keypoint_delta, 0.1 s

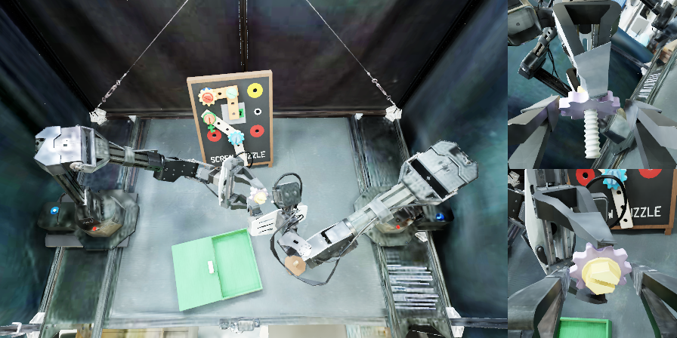R 16 717 269, -45 46 77, 89 30 34, 53. L 13 718 272, 90 -14 -42, -11 85 -52, 58. Camera 962, 0 90 44, 100 0 0

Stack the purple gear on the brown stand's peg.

R500499503538513514465488486 L501504487501489496497486508
